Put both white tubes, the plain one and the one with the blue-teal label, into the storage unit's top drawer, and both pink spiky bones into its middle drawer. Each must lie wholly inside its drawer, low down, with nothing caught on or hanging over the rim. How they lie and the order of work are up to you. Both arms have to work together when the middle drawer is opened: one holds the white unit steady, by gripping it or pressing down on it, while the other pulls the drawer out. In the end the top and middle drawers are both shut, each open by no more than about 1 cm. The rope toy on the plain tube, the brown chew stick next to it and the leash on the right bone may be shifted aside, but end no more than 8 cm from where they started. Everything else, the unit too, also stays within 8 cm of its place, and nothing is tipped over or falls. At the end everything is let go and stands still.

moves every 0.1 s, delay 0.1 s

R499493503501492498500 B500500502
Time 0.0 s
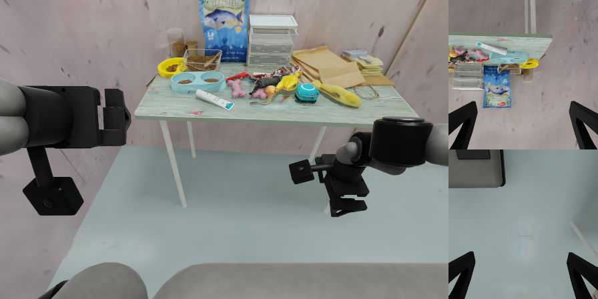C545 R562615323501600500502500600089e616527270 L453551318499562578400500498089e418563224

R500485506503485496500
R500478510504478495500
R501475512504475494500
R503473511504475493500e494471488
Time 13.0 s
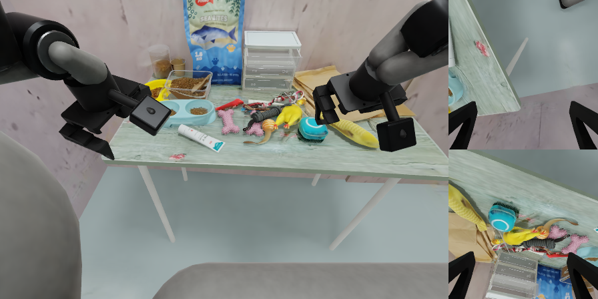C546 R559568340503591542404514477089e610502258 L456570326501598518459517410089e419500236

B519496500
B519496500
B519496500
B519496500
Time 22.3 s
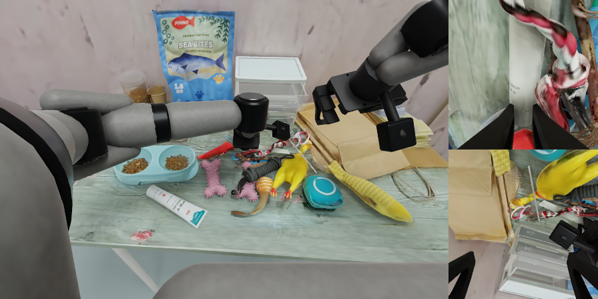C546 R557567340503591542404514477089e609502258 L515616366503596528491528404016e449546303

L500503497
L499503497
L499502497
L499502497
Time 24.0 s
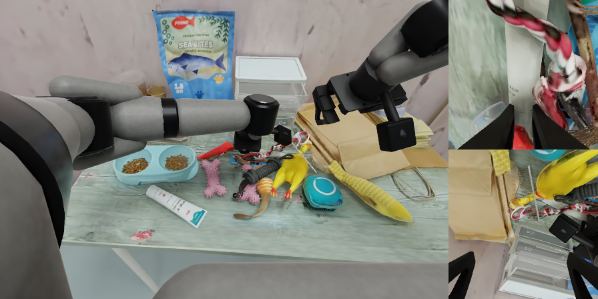C546 R557567340503591542404514477089e609502258 L514616362493597524488523403016e452542305

L479476512505500505500
L473479513505500501500
R492500515498504502483 L469482512504499500500
R484500529495507503483 L470482511504499500500
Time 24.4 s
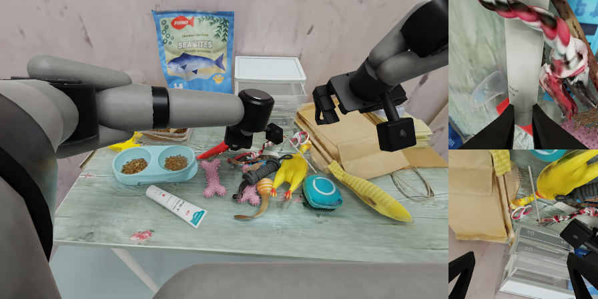C546 R557567341503591541403513479085e608502260 L505612362486596524486522404016e449536303

R472499545492509504463 L472478511504499499500
R465502551489511505473 L472475510504499499500
R463503554489511504460 L474458507504500496500
R461503552489510504474 L474444502504500493500
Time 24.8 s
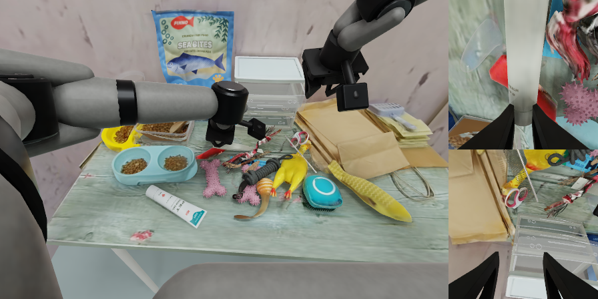C546 R550566360504595530400506495036e598505280 L494607362488597523487521403016e440531298

R466502542491508504470 L470433502505499492500
R471503532492506504484 L467433500504499492500
R482504515495502502500 L471444500504499494500
R493503504 L476453501504499496500
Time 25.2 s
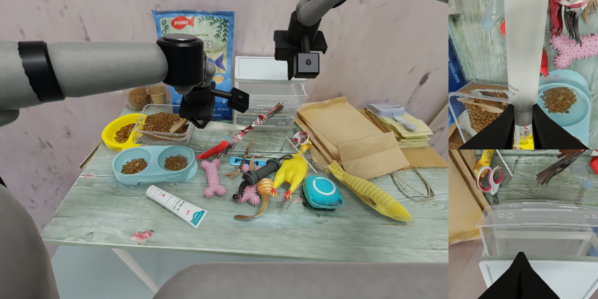C546 R539566377501598519400500506000e582511297 L484586359499597523490523403016e427521286

R497502498 L487471503503500498500
R500502498 L496482506504500500500
R500502498 L500489507504500500500
R499502498 L501489507504501500500
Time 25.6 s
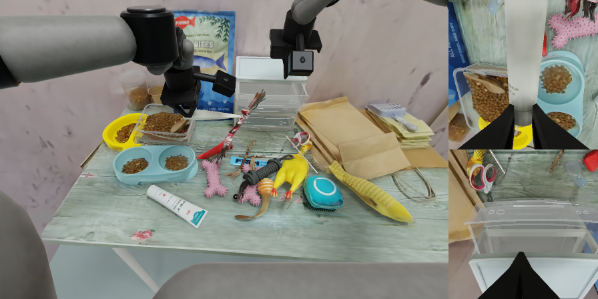C546 R537566377501598519400500507000e580512298 L479579358502597523492523403016e423516280

R500501499 L501489506504501500500
L501489507504501500500
L500491506503500500500
L500494504
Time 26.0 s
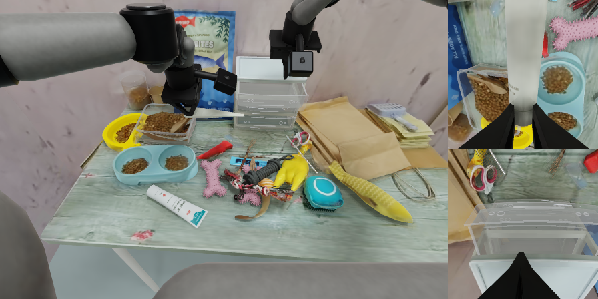C546 R537566377501598518400500506000e580512299 L479578358502597524491524403016e423516280

L500497502
L500498502
L499499502
hold
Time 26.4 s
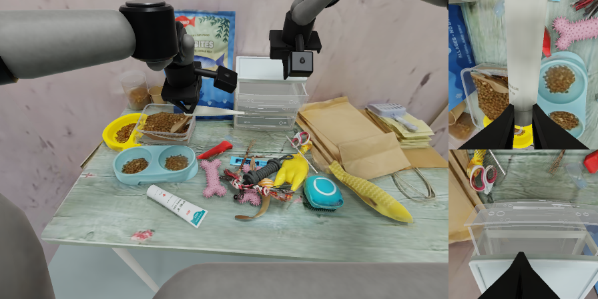C546 R537566377501598518400500506000e580512299 L480577359503597525491525404016e423516280

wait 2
R502512507
R505525515
R505533514
R499532507
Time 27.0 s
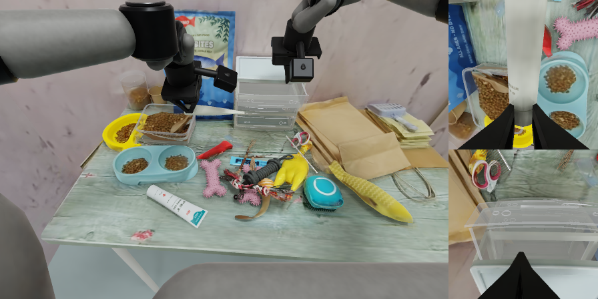C546 R540573380503598518400502507000e579515300 L479577359502597525491525404016e423516280

R495523499
R495518494
R497509485
R502502481
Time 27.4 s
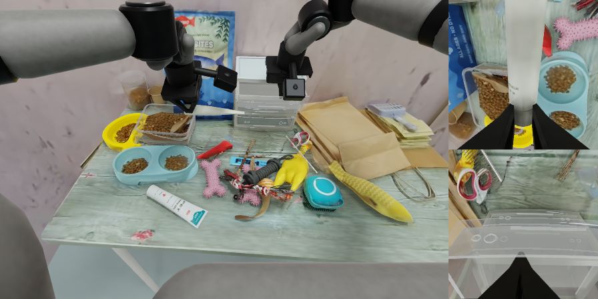C546 R538582378502598517400501505000e581520301 L479577359502597525491525404016e423516280

R503500477
R502498478
R500496478
R500496479
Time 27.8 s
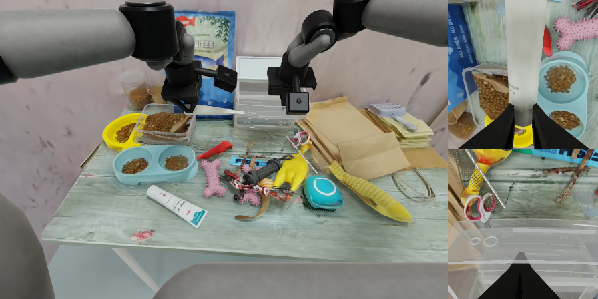C546 R538583368502599517400501505000e588517296 L479577359502597525491525404016e423516280

R501483491
R501471502
R510469494505501500500 L509490503503500500500
R519471484510501500500 L518481505506499500500
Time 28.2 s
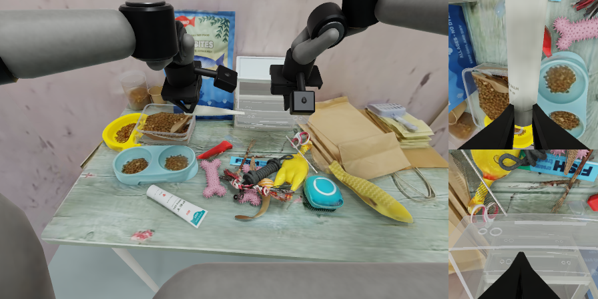C546 R538578363501599517400500505000e593512290 L479577359502597525492526404016e424516280

R529482470513501500500 L533471511508499500500
R537492465515502499500 L545469513509501499500
R539495460515502499500 L552481517506501499500
R539493461516502499500 L552494520
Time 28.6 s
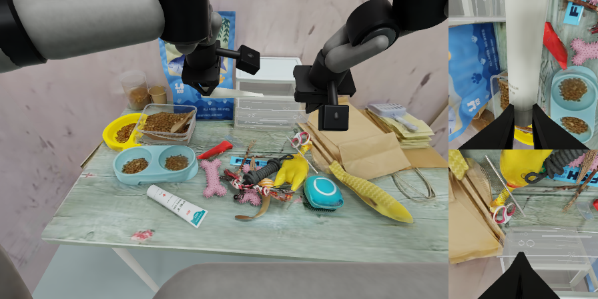C546 R548573349502594533400500504000e603504270 L492566364502593536494537407016e430515287

R537491463517502500500 L555503520
R536492462516502500500 L556508517
R531493469513502500500 L546508513
R525492478511501500500 L536507508
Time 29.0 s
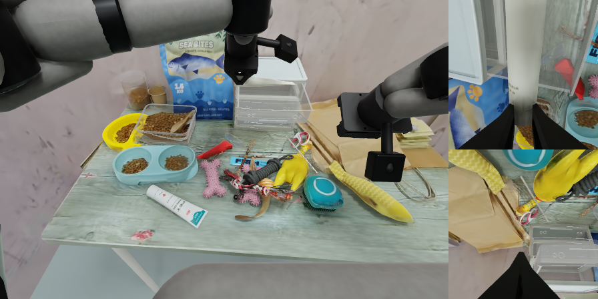C546 R561572331503586550400501505000e610501242 L511566373503592538494538408016e445517299

R513493491507501500500 L520504503
R503495499503501501500 L507502499
R500496504 L501502498
R500496504 L501502498
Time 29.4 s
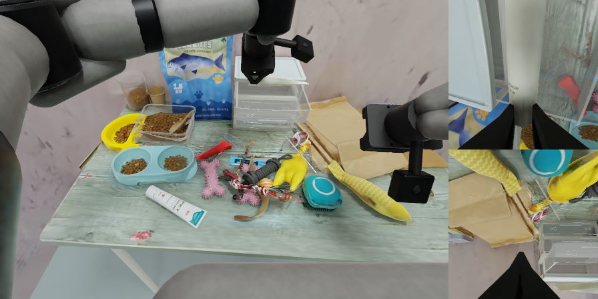C546 R566572326504583556400501507000e609501230 L518567375503593538494538408016e452518303

R500496504 L501502497
R500496504 L500502497
R499497503 L500501498
R499498502
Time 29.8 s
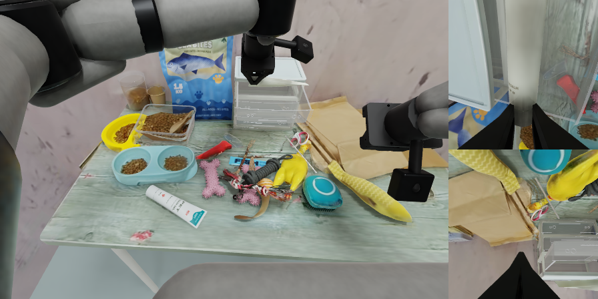C546 R566571327504583556400500507000e609501230 L518567375503593537494537407016e452518303

hold
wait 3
L500516505
L499531511
L499538512
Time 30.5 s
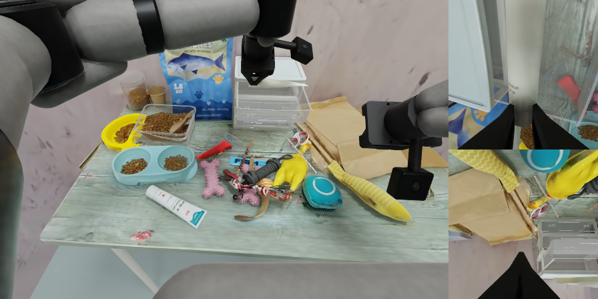C546 R566571327504582557400500507000e609501230 L518570376502593538494538408016e452520303

L500536509
L503526509
L503522509
L503513505
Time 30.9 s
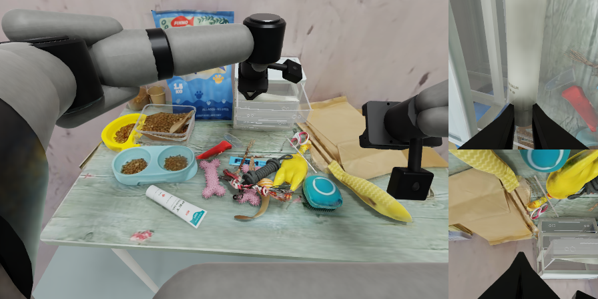C546 R566571327504582557400500507000e609501230 L517582380502593537494537407016e454527305

L503506501
L503501500
L502500501
L501500502
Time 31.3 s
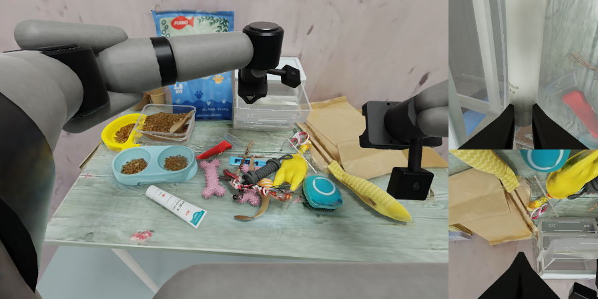C546 R566571327504582557400500507000e609501230 L517585381502593536494536407016e454529306

hold
hold
hold
L501500500501500500516
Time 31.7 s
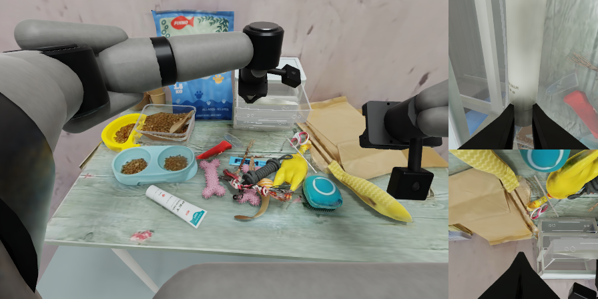C546 R566571327504582557400500507000e609501230 L518585381502593537494537407016e454529306

L500500500501500500516
L500501500500500500510
hold
hold
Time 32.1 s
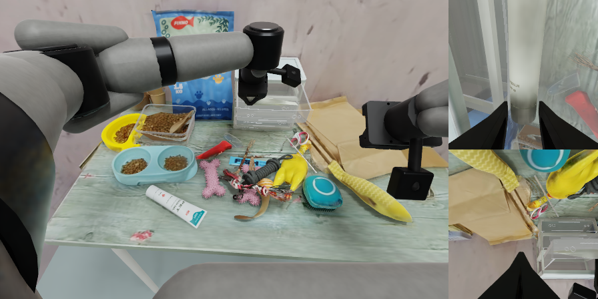C546 R566571327504582557400500507000e609501230 L518585381502593538494538408029e454528305

hold
L500485493
L499470487
L493455478499501500500
L485449473498502501500
L468470465493507503511
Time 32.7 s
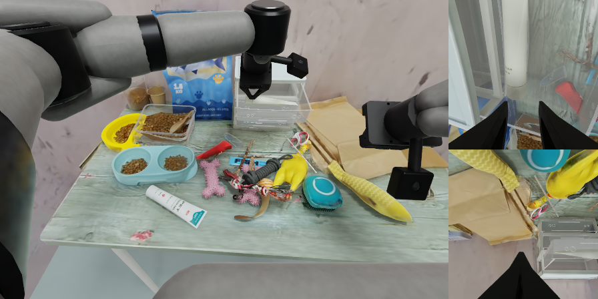C546 R566571327504582557400500507000e609501230 L517574374503593535491536407029e450522302

L455492460490511504511
L445508457487512504513
L445510457486512504508
L448510457487512504511
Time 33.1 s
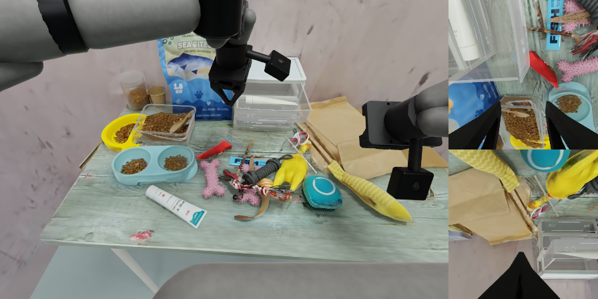C546 R566571327504582557400500507000e609501230 L502569358504598522473522406044e434513289

L449512456488511504508
L451519454489509503509
L454523454491507502506
L458530455493504502505
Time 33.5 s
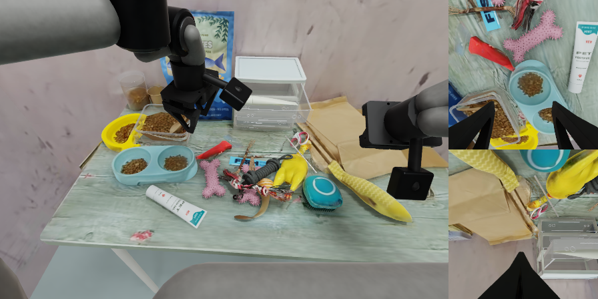C546 R566571327504582557400500507000e609501230 L483575340501600506456506410056e422509272

L462533459496502501500
L471529467e495492465
L478524474e499492473
L489508490
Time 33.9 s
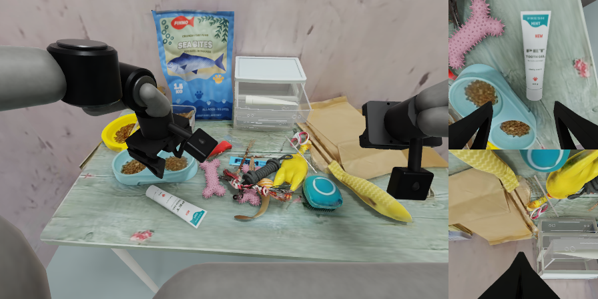C546 R566571327504582557400500507000e609501230 L470589323500600498453499412059e417508257

L494498501
L499497502
L500498502
L501498502
hold
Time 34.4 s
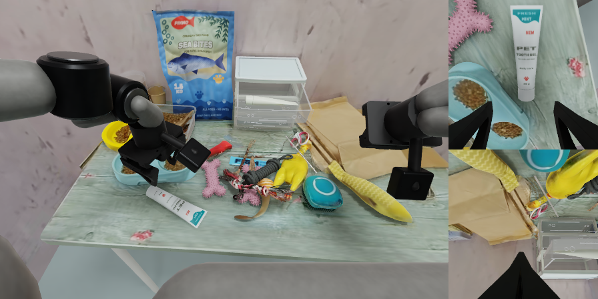C546 R566571327504582557400500507000e609501230 L468590322500600499453499412059e417507254

hold
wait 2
L498515499
L496529498
L495545493498499500496
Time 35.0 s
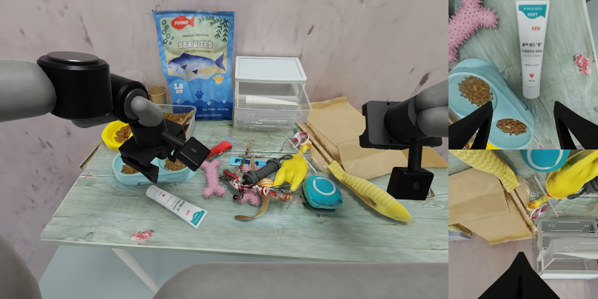C546 R566571327504582557400500507000e609501230 L468592323500600502452502412059e417507255

L495550494
L496543495
L499535496
L500529498
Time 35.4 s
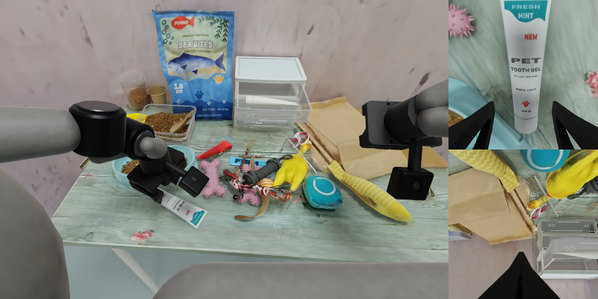C546 R566571327504582557400500507000e609501230 L466609322500600502453501412055e416513260

L499528497e503509515
L499518496498500500495e503504509
L500506498499500500495
L501499503500500500490
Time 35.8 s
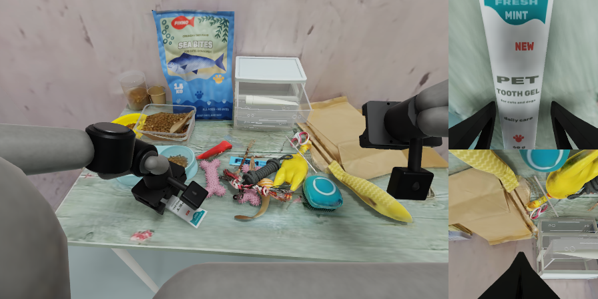C546 R566571327504582557400500507000e609501230 L465618321500600500453500412051e417516264

L500501500499500500490
L500501499499500500490
L501501498499500500490
L500501498500500500490
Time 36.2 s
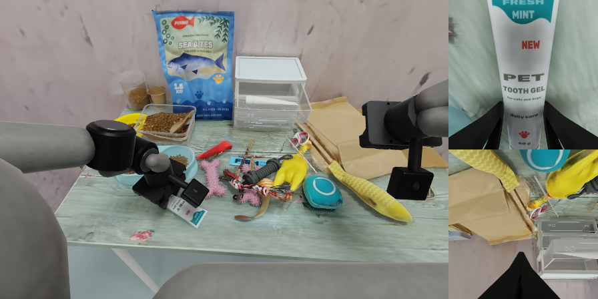C546 R566571327504582557400500507000e609501230 L466617321500600501453501412036e417516264

L500501499500499500490
L499501500500499500490
L499501500500500500490
L500501499500500500495
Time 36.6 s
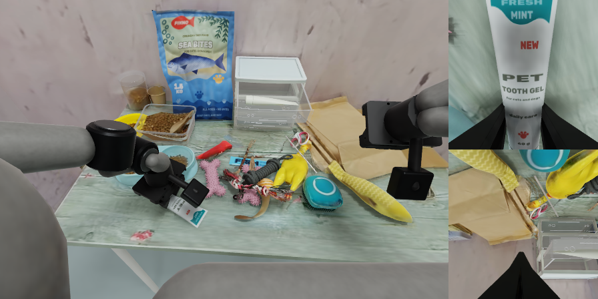C546 R566571327504582557400500507000e609501230 L466617321500600501453501412030e417516264

L500500500500500500495
L500484500500500500495
L500468500500500500505
L499449502
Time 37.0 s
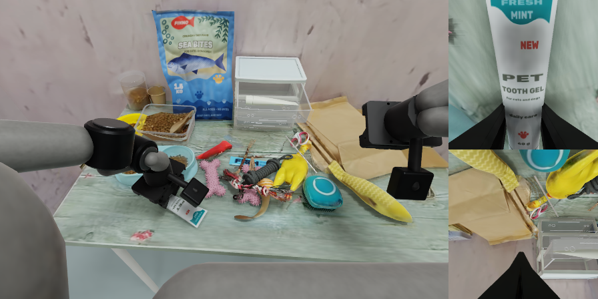C546 R566571327504582557400500507000e609501230 L466614321500600499453499412030e417514263

L498439504
L498436503
L498436502
L498437502
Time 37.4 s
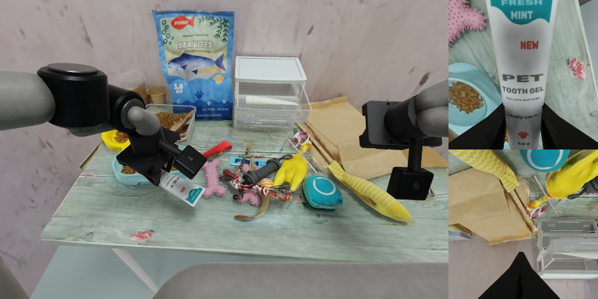C546 R566571327504582557400500507000e609501230 L466591321500600499453500412030e418506252

L499437502
L512446512501496501500
L524455522502493501500
L540476531502491500500e517490545
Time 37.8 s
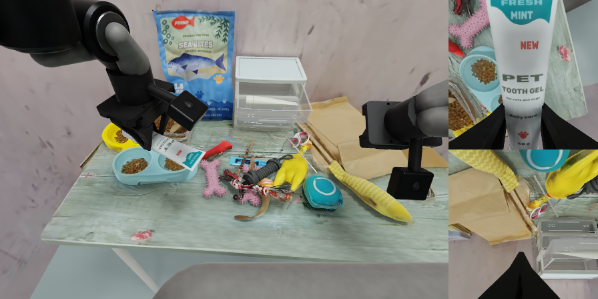C546 R566571327504582557400500507000e609501230 L469567324500600501457501410030e420500249

L547491536501489499500e523493557
L552497539502489500500
L554496540503489500500
L552499539502489499500
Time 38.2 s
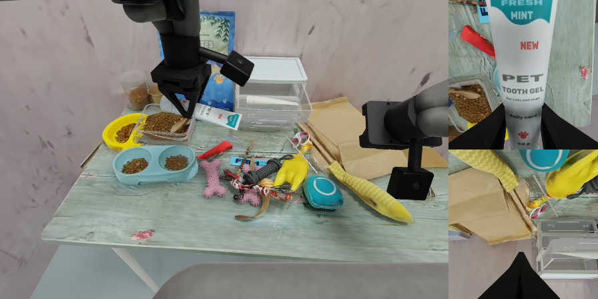C546 R566571327504582557400500507000e609501230 L486562339500600503475503403030e429498270

L552500539501489499500
L553503538501491499500
L554506537501493500500
L552513534
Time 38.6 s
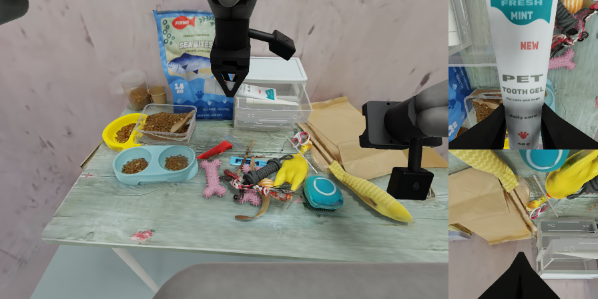C546 R566571327504582557400500507000e609501230 L506562355500600506491506401030e446502290

L551517533
L543517525
L535514520
L520507509e522503505
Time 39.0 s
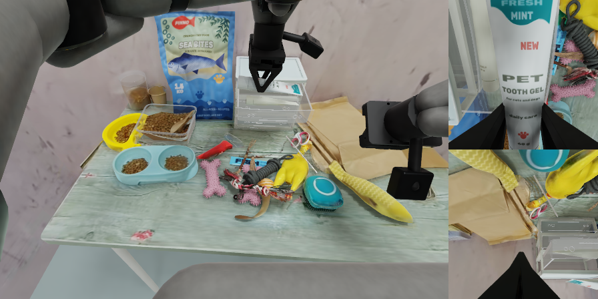C546 R566571327504582557400500507000e609501230 L523568368499600506494506400030e464507302

L508501502e509498500
L501498501
L501498502
L501498502
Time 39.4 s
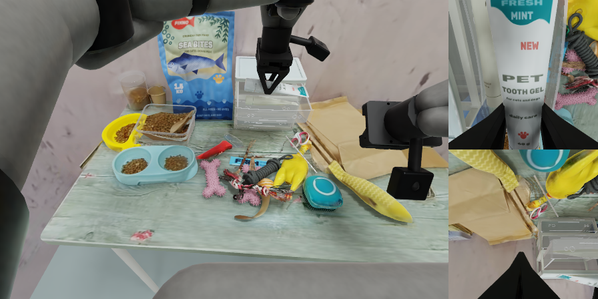C546 R566571327504582557400500507000e609501230 L526569369500600504493504400030e469509303

L501498501
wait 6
L500515501
L499531502
L499539499
L498537498
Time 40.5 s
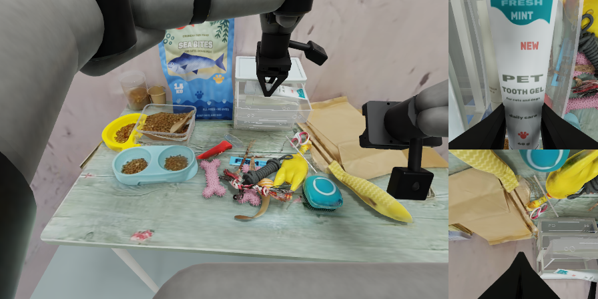C546 R566571327504582557400500507000e609501230 L526575371501600507493507400030e469511304

L500529499
L500525499
L500516498
L499509498
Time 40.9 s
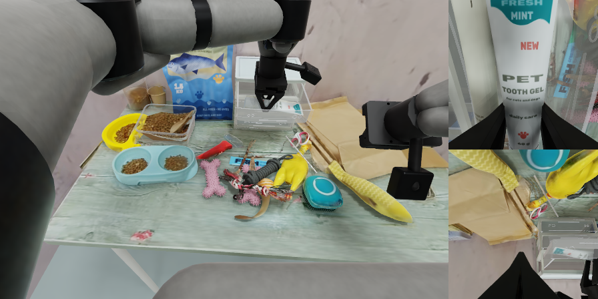C546 R566571327504582557400500507000e609501230 L527584371501600506492506400030e468517306

L499504499
L498504499
L498503499
L498503499
L498503499
L499502499
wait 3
